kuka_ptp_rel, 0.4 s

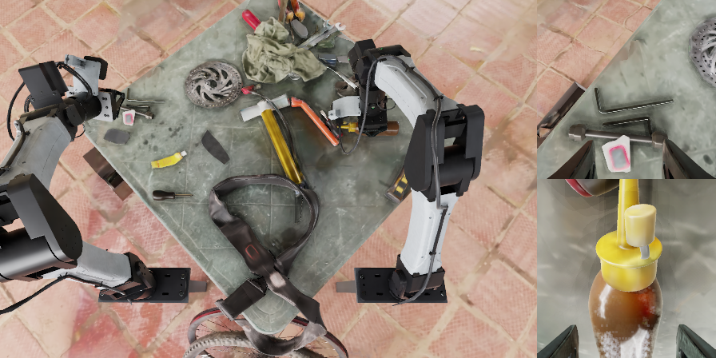R joints 12 127 102 -70 14 -76, 409 -264 53, -2 -25 -97, 100 -4 -2, 60. L joints 19 95 64 -15 22 21, 438 391 146, 72 -14 -68, -19 -98 0, 43. Camera -11 6 828, 32 0 -95, 0 -100 0

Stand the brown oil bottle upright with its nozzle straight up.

R: PTP_REL {A1 -0.30, A2 0.72, A3 -2.12, A4 2.93, A5 0.01, A6 -0.33}
R: GRIP(58.5)
L: GRIP(43.6)
